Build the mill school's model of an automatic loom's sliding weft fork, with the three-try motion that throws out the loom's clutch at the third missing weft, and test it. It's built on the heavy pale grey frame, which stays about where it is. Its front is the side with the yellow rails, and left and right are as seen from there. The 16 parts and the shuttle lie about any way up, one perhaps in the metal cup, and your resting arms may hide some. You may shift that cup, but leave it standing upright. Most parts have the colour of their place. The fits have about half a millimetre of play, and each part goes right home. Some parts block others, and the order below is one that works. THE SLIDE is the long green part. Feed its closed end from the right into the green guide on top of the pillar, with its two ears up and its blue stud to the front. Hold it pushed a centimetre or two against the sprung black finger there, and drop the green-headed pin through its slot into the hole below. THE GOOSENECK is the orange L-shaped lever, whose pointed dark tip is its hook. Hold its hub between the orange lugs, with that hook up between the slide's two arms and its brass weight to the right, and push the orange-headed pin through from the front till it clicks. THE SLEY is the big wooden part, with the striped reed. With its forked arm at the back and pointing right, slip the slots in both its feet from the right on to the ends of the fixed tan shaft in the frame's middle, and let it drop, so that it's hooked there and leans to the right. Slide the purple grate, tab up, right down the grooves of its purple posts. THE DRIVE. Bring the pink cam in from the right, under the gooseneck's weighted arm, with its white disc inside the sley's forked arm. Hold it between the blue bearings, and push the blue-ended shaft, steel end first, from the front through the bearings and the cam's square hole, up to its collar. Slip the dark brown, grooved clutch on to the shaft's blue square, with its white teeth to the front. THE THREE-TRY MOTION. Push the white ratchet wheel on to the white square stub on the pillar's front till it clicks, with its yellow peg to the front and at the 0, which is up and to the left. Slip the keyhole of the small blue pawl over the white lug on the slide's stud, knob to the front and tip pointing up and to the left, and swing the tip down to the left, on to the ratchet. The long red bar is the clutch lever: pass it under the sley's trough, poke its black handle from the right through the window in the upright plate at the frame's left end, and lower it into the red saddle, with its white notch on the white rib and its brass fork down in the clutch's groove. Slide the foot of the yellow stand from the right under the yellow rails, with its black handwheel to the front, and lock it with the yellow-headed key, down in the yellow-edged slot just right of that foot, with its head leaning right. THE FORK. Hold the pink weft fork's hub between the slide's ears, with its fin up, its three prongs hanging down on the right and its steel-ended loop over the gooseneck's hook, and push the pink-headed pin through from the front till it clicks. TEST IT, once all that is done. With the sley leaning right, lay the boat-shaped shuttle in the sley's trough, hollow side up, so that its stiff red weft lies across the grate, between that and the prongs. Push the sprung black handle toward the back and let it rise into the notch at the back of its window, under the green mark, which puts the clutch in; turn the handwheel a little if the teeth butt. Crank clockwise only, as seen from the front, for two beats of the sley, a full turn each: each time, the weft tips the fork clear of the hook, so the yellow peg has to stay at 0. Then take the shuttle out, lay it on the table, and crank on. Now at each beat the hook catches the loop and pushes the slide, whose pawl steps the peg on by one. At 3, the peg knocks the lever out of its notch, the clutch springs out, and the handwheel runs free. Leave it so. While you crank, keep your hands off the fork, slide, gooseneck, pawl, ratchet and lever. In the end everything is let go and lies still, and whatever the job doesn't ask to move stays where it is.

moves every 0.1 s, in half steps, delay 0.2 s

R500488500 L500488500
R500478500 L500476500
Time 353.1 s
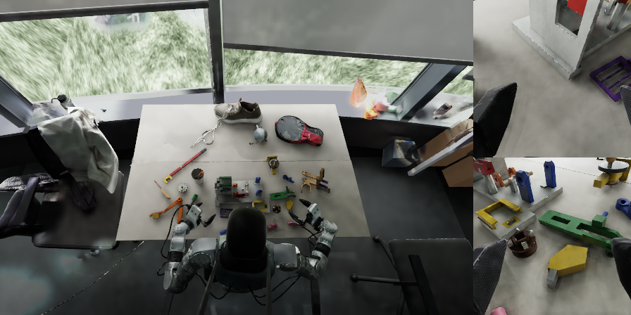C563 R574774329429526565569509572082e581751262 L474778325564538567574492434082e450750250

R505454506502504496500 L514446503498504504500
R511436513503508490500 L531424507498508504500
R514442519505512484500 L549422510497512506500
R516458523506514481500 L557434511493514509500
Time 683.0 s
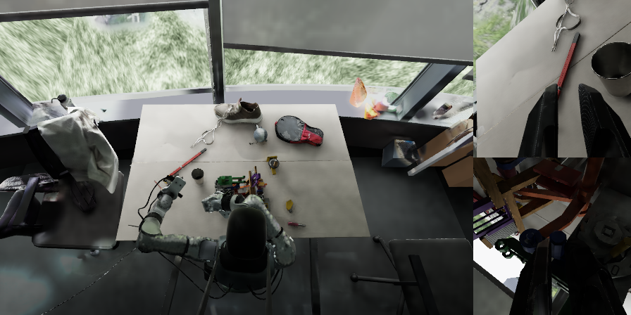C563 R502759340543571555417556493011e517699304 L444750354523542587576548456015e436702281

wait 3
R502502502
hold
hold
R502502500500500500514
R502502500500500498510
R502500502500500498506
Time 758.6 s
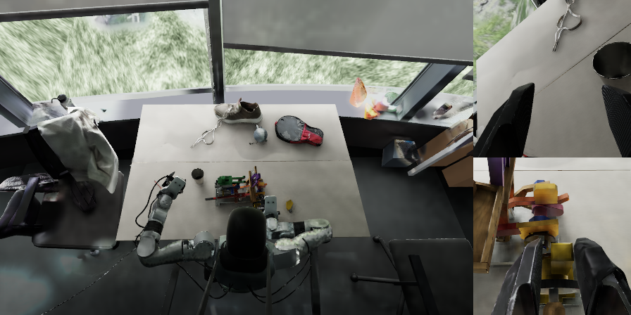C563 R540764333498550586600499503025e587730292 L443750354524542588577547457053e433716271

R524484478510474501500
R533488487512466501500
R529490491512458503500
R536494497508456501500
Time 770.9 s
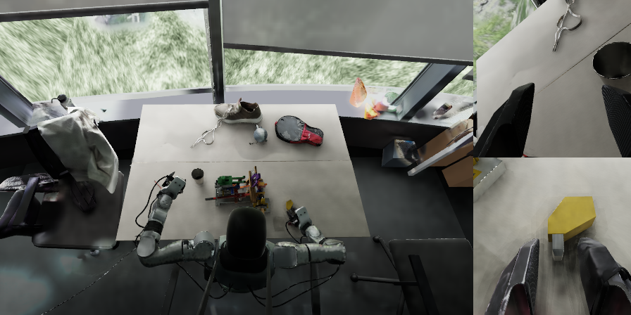C563 R572788328460552576588500547030e593726275 L443750354524542588577547457053e433716271

R500500502500500498470
R500500500500500498470
R500500500500500498484
R500500498500500500494
R500500498500500500494
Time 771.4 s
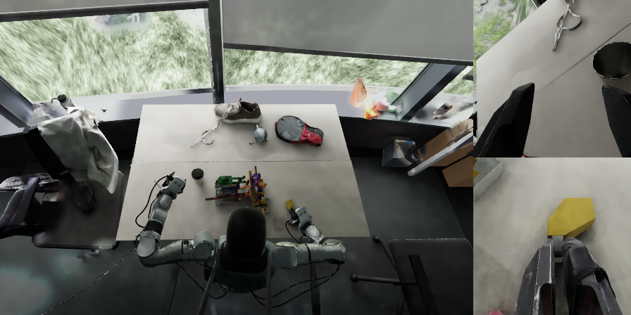C563 R572788328460552576588499547008e593726275 L443750354524542588577547457053e433716271

R500500498500500500494
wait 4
R500486500 L510498497499502494500
R500474500 L521498492499504486500
R482452502508496501494 L537494485498508476500
R462438505516490503494 L544492480499510470500
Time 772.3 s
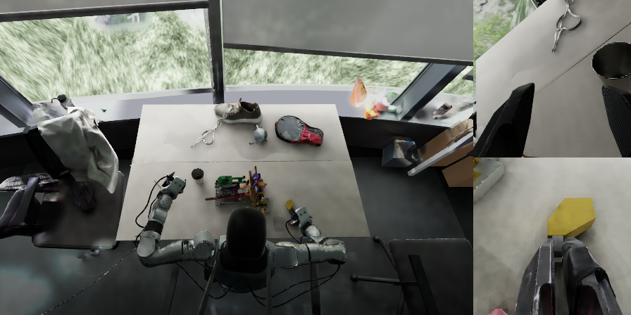C563 R573786328461552576588498547008e593724274 L445750354525542587577545456053e434716271

R452432506520486504494 L545488482501510470500
R444432507524484504494 L545486484501510470475
R440432507528482503494 L547488482499508468475
R440436505528482503494 L544488480499508470487
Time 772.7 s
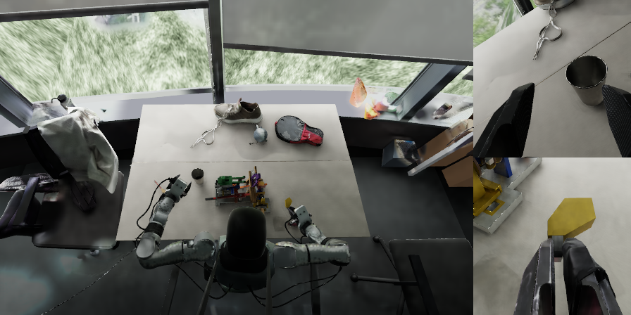C563 R567776328456545578585494552008e594718273 L451749350537538585581532451042e434715269

R438436506528480503494 L546488480499510468500
R434436504530480503494 L548486480501510466500e501484506
R440442505528482503494 L542492480499508470500e499482510
R438444504529482505494 L544492478499510468500
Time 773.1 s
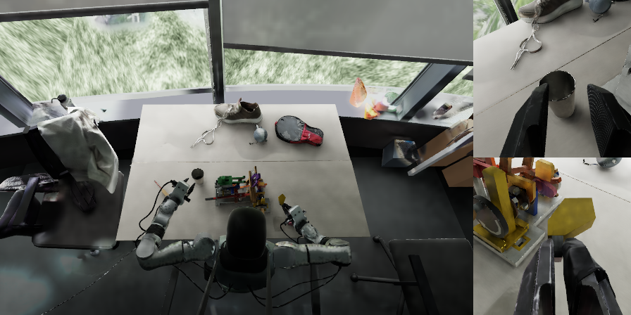C563 R557765329447531579579486559008e594716273 L459747347548531582582517446029e434714269

R434442504531480505494 L546484480501508466500
R442452503526482504494 L540492478499508470500
R438454502528482503494 L540492476497508468500
R432452504530480503494 L544486478499508464500
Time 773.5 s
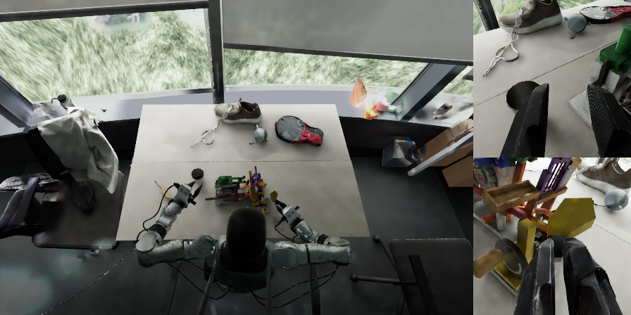C563 R547756329438517577573477564008e594716274 L467747343557523579580503440029e434711273

R442460501526482504494 L535486483499504468500
R440460503528482503494 L536486481501504468500
R432458502530480503494 L540486478501506464500
R444464503526484504494 L531488483501504472500
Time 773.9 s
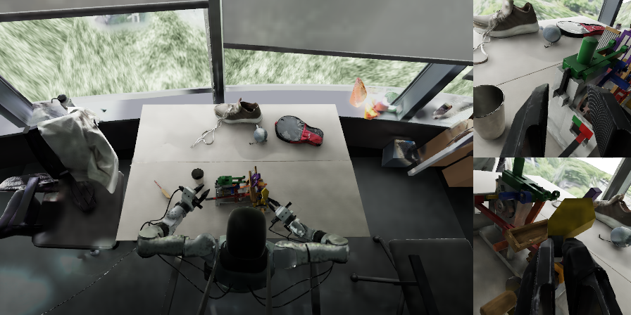C563 R537750329431505572567467567008e593719277 L474746340565513575576488436029e434709280

R444466501528484503494e495536514 L529482483501502470500
R434462502532480503494 L536484477501506466500
R446468503526484502494 L532490479497506472500
R444468503528484501494 L530484479501504472500e502532518
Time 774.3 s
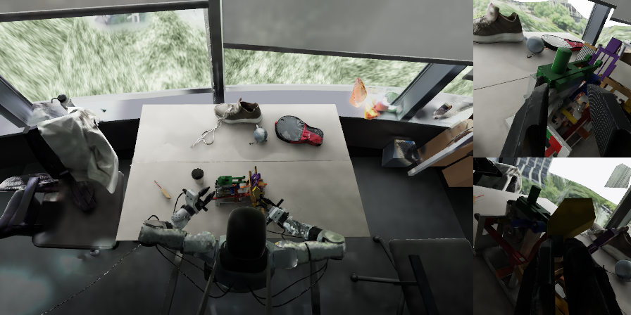C563 R526745329423492564561458567008e592725280 L482745336571501571568473432029e434712288

R434466502532480503494 L538486474499508468500e503544516
R448470503526484504494 L534486479502508474500
R478486504514494501494 L539474482505508471500
R494492503 L544482476501510468500
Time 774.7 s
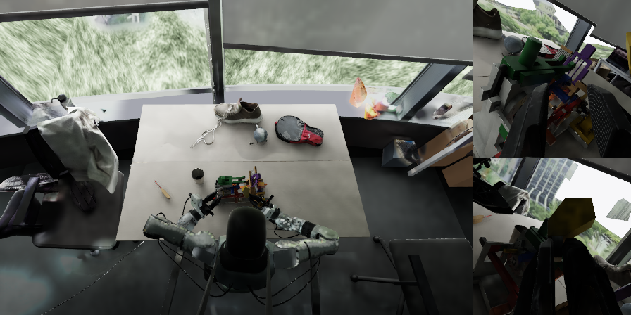C563 R516740330417482553554447566008e590731284 L489744333573489567559460430029e436719294

R494488501 L553486469499514462500
R494488501 L544484474501510466500e510560499
R494488501 L534486479502508474500e505550488
R496490500 L531484487504506482500
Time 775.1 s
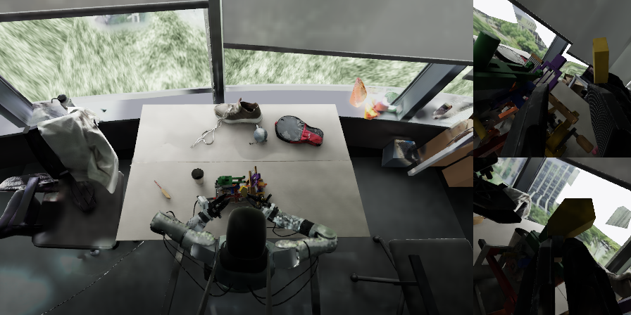C563 R516740330417482553553446565008e590732285 L498743329573474563545448427029e439728298

R498492500 L531482489505508486500
R498494500 L525490490501506490500
R498496498 L519496490499506492500
L517498490499506492500e501518490
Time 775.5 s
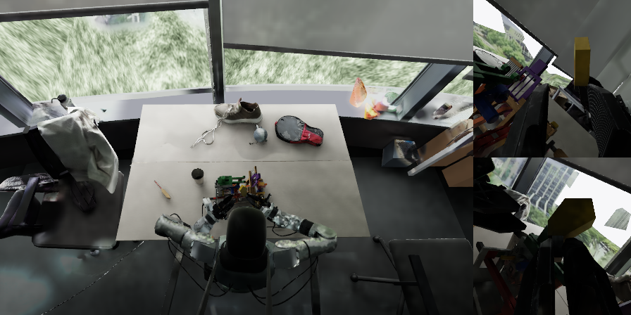C563 R516739330417481552554446564008e589732286 L503740328571465561537445425029e440736297

L515500491499504494500e501518486
L516498495497504494500
L517494492499506492500
L509500493
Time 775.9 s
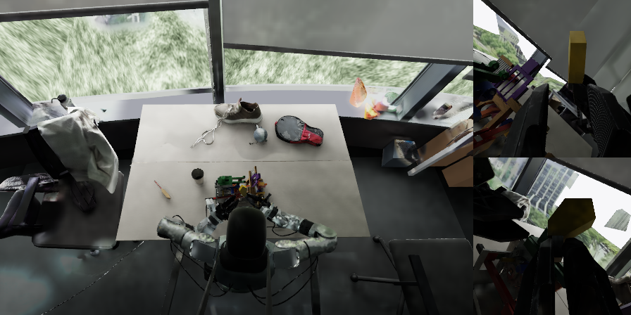C563 R516739330417480552554446565008e589732286 L506740327570461560532443425029e442739297

L504502496
L500502496
L500502496
L499502494
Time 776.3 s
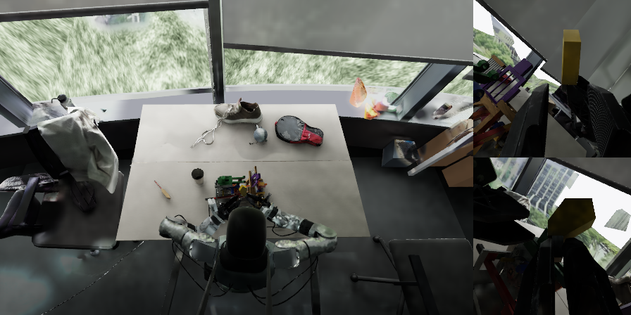C563 R516739330417480552554446565008e589732286 L507740327570459559530442424029e443740297

L499502494
L500502496
L500500496
hold
hold
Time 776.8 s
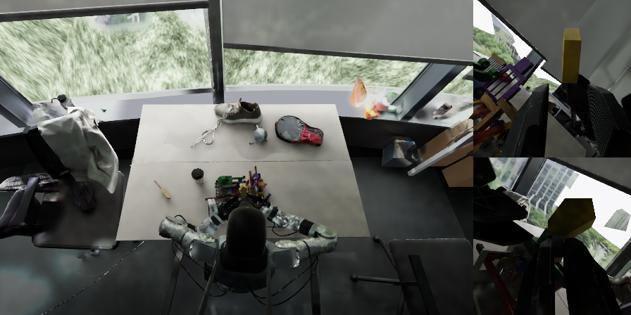C563 R516739330417480552554446565008e589732286 L507740326570460559530441425029e443740297

hold
hold
L509492509
L516488517500502498500
L516490517
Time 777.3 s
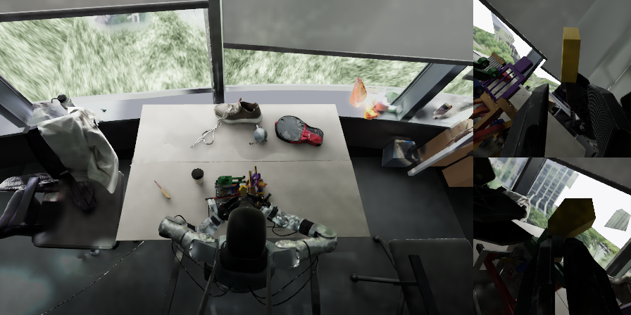C563 R516739330417480552554446565008e589732286 L507739326571460558530442424029e443740298

L516496517
L515496515
L516496517
L512496517e502504500
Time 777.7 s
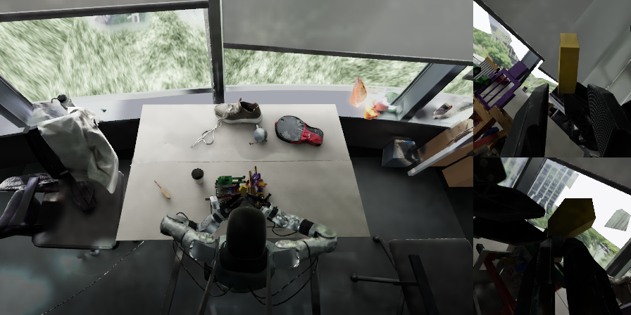C563 R516739330417480552554446565008e589732286 L510737329571459557528442424029e444740300

L509496513e502506496
L509496513
L511494513
L511498511
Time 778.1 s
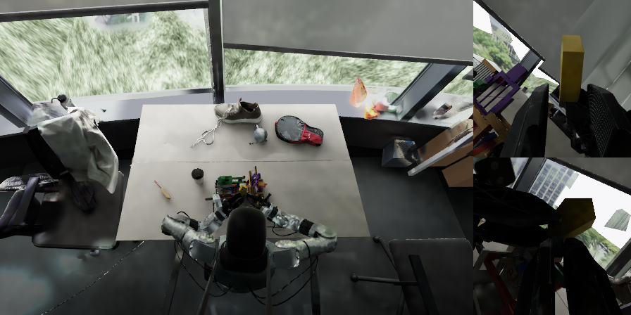C563 R516739330417480552554446565008e589732286 L512737330571460558528442424029e445740300

L507498509
L503500506
L501500506
L501500506
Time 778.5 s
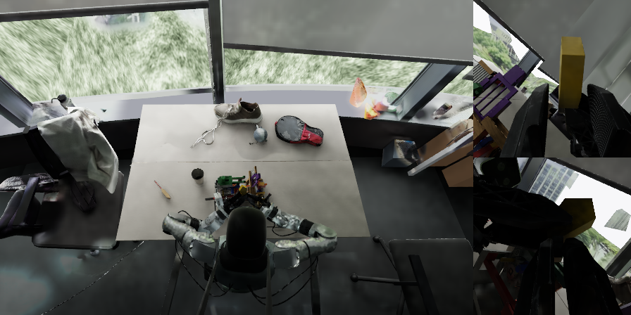C563 R516739330417480552554446565008e589732286 L513736331571460558528441424029e445740301

L501500506
L500500504
hold
hold
hold
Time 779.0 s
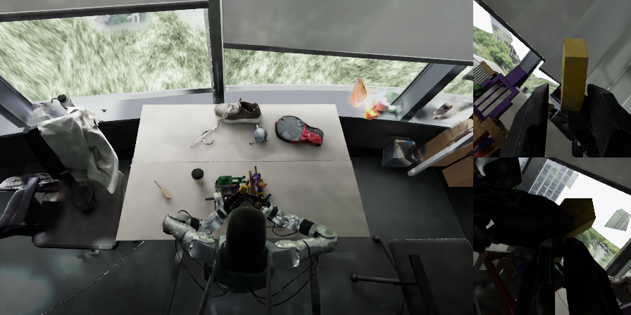C563 R516739330417480552554446565008e589732286 L513736332571460558529441424029e445740301

L500500500500500500471
L500500500500500500471
L500500500500500500485
L500500500500500500487
L500500500500500500487
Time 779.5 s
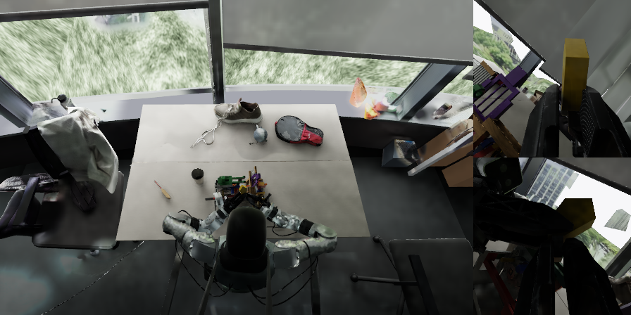C563 R516739330417480552554446565008e589732286 L513736332571460558529441425014e445740301

L500500500500500500487
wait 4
R500500500500500500514
R500500500500500500511
R500500500500500500507
hold
hold
hold
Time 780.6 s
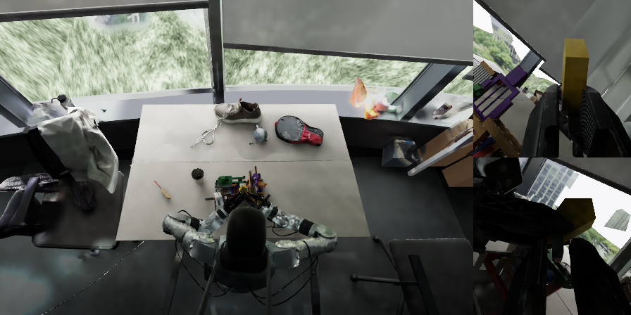C563 R516739330417480552554446565017e590732285 L513736332571460558529441425014e445740301

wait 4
R512504495 L498492496502500500490
R523506488 L495486492504502502490
R540510480 L490470483508506501490
R550514475 L488460475512508501490
R554508473489496491500 L486452461518514502490
R552500475480492482500 L487448451525520506490
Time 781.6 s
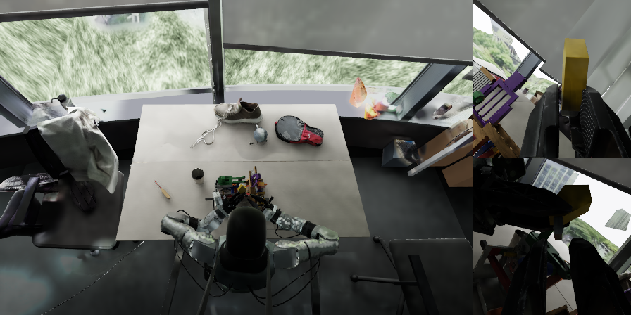C563 R521740327417480552554446565017e591728282 L511732331572459557529444423014e443736300

R537490489470490477511 L489458445531524509490
R518482496466486479511 L491470443531528513490
R507478507462488477506 L493486450532528517490
R505482512460490476500 L495496462530526521490
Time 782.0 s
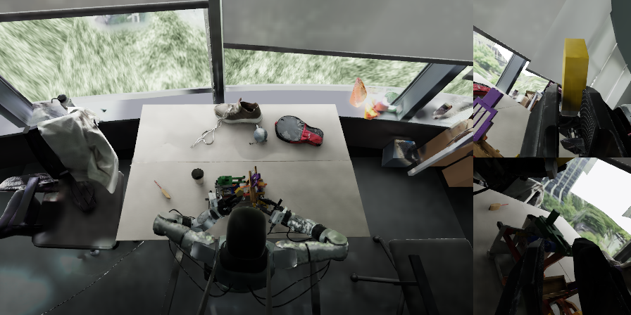C563 R528739324412496548543446573025e593718278 L509725324579455542523458412014e439729298

R505482514459492474500 L494510476524524524490
R505480514459492474500 L491516487525522528490
R505478514459490474500 L490520499521522530490
R505478514459490474500 L489522507519520532490
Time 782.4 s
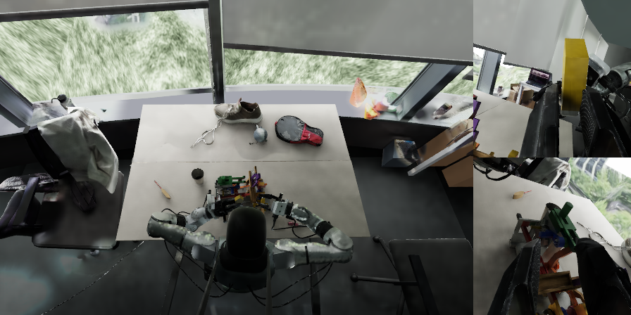C563 R528734325410523537526458587028e592708275 L508723317590460516509482402014e436720295

R507478515461492471500 L484522518517518535490
R510478517461494471500 L480520524517518537490
R508482517461494471500 L475518536516514539490
R508484517461494471500 L472518547514512539490
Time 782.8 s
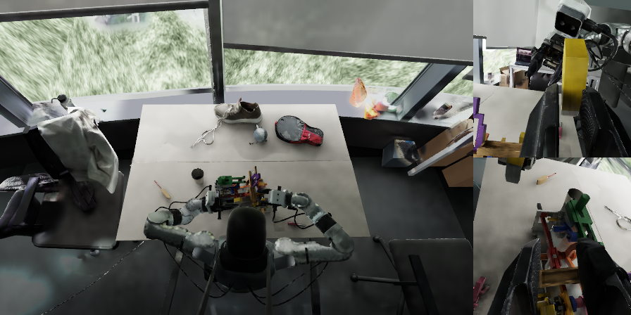C563 R526730326413545521510475596028e591706279 L506725318598479498497497400014e436714293

R488502517466496475500 L483526556509504537490
R472518519470500479500 L497534560507496535490
R481520516483504486500 L520540542504492524490
R499510516491508493500 L532542525503490516490
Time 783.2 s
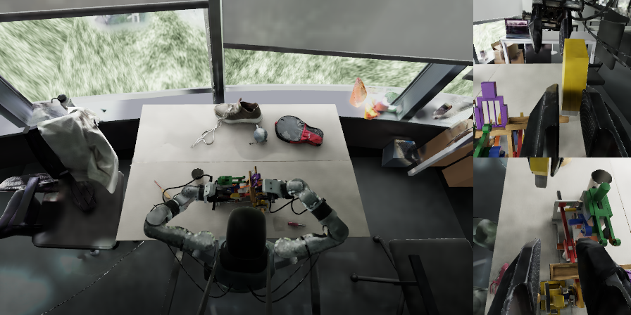C563 R522730327421561503499494600028e589706290 L504729326600501490490502401014e437712295

R509500513498508498500 L534536515503490506490
R505494512 L521524508500494504490
R503494512 L515518509
R503494512 L515516509e503518508
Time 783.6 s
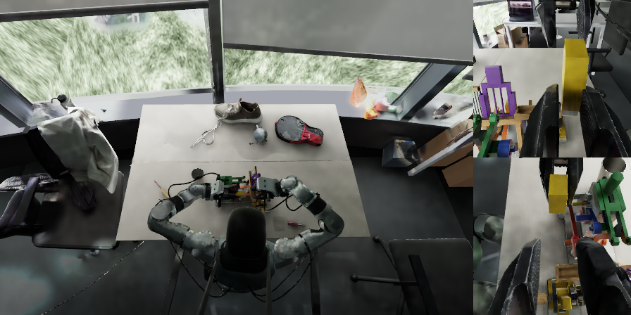C563 R521732328423564501500498600028e587707294 L510735328599508494493502400014e439714299

R503496508 L517516509500496502490e503520508
R500496504 L513510511504494502490
L509500509506496501490
L509504505
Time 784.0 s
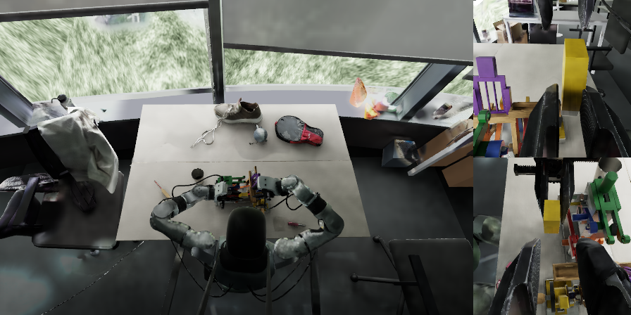C563 R522731329423564503502498600028e587707294 L513739329599509495495501400014e439716301

L509506507
L511508507
L509510509500496502490
L505508510
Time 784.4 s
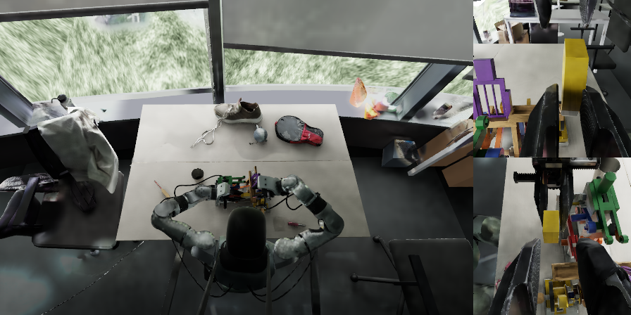C563 R522731329423564503502498600028e587707294 L515740328599509494494502400014e440717302

L501504508
L499502506
L497500506
L499500506
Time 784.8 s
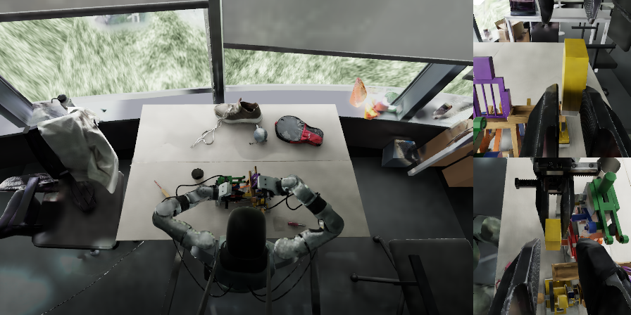C563 R522731329423564503502498600028e587707294 L516741329599510495495502400014e441718303

L499500506
L497500506
L498500504
hold
hold
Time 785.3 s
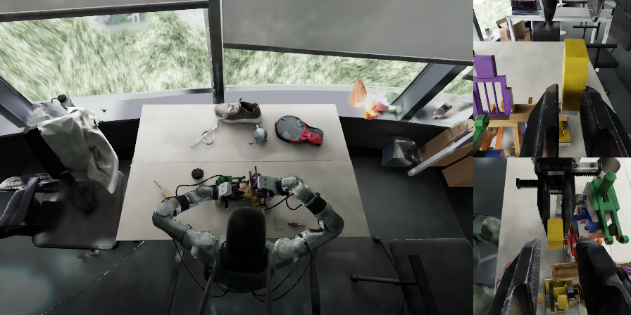C563 R522731329423564503502498600028e586707294 L516741329599511496496502400014e441718303

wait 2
R490510497500500504500
R480518496501500506500
R479518492499498506500
R479514494
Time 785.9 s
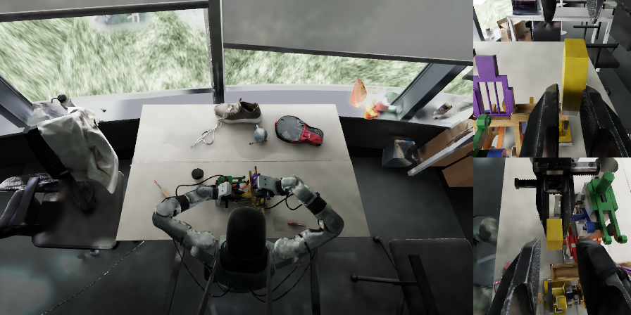C563 R521733329422563504503497600028e586707295 L516741330599510496496502400014e441718303

R484514495
R484516495
R486516495
R489514495
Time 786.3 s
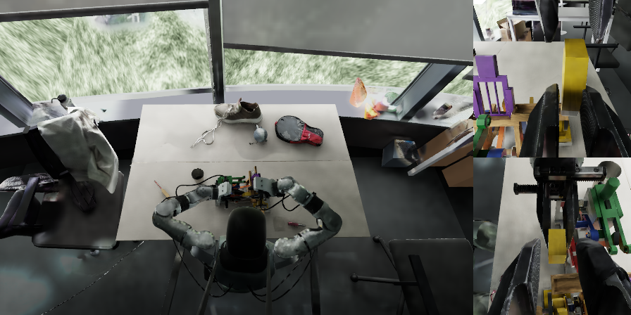C563 R517734329421561504502496600028e586709296 L516741330599510496496502400014e441718303

R489514495
R488514495
R489512495
R496510496
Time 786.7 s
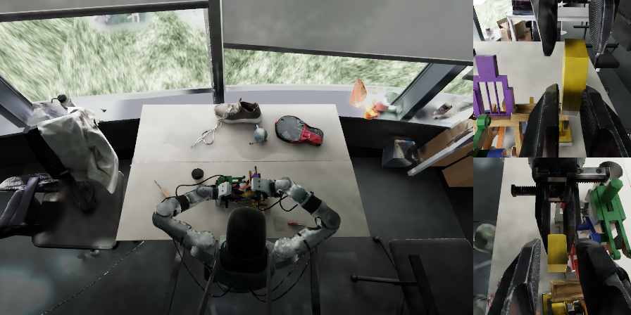C563 R515736329421561504502496600028e585709298 L516741330599510496496502400014e441718303

R500508496
R500506496
R500506496
R500506496
